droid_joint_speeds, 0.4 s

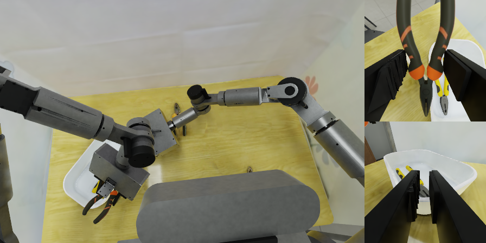R joints -146 -92 145 -52 41 -38 62, 300 200 73, -33 91 -25, 94 34 0, 12. L joints -72 79 41 -117 -149 71 128, 151 249 144, -35 46 -82, 63 76 16, 47. Camera 82 40 824, 37 -4 -93, -11 -99 0

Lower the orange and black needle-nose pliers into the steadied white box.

[0.00, 0.00, 0.00, 0.00, 0.00, 0.00, 0.00, 0.83, 0.01, -0.18, 0.21, 0.04, 0.15, -0.01, 0.21, 0.98]
